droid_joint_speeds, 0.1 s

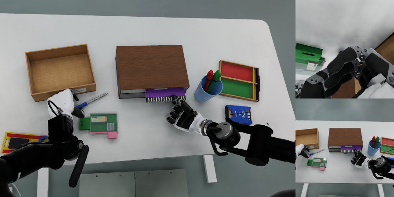R joints 60 -21 -4 84 72 -24 19, 460 -39 64, 94 35 0, 0 0 -100, 13, tips -44 126 182, -48 163 202, -49 123 148, -68 130 138, -87 137 128. L joints -59 40 15 -87 53 38 32, 441 279 26, 31 -56 -77, 88 48 0, 25, tips 36 113 189, 39 175 200, 43 125 148, 65 130 140, 85 134 133. Camera 136 203 911, 34 -17 -92, -4 -99 17

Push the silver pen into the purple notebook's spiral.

[0.00, 0.01, 0.00, -0.01, 0.00, 0.00, 0.00, 1.00, 0.000, 0.000, 0.000, 0.000, 0.000, 0.000, 0.000, 0.000, 0.000, 0.000, 0.000, 0.000, 0.000, 0.000, 0.000, 0.09, -0.06, 0.01, 0.08, 0.01, 0.06, -0.05, 0.67, 0.000, 0.000, 0.000, 0.000, 0.000, 0.000, 0.000, 0.000, 0.000, 0.000, 0.000, 0.000, 0.000, 0.000, 0.000]
